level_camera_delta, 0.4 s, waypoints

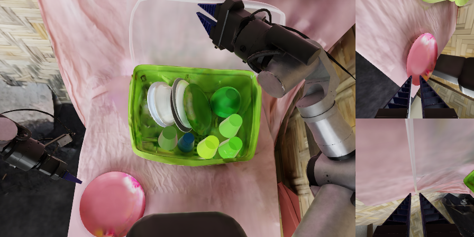R 106 463 493, -52 28 81, -2 94 -34, 21. L -253 860 110, 68 67 -27, 59 -74 -32, 19. Camera 945, 9 92 37, 100 -10 0

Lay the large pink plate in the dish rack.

R500500500 L471512494494497497499
